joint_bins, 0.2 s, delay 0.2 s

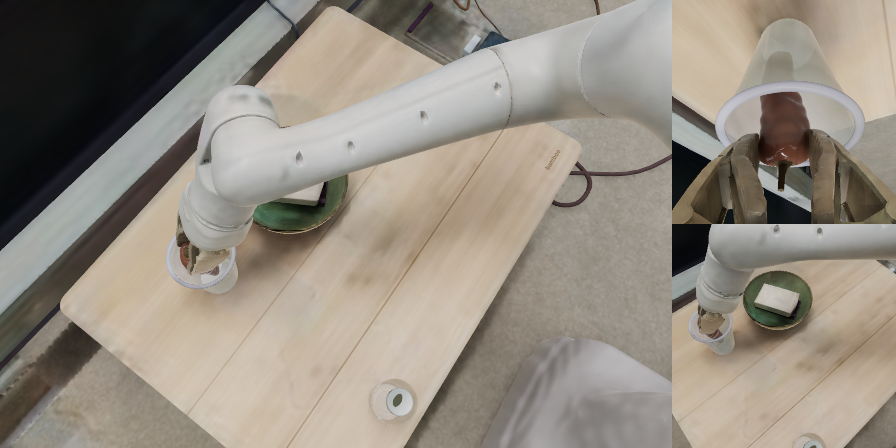R joints 2 62 69 51 -51 62 -191, 751 180 128, 26 43 -86, -85 52 0, 36. Camera 458 231 819, 19 -29 -94, -83 -56 0

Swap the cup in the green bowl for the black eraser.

128 128 128 128 128 128 128 0
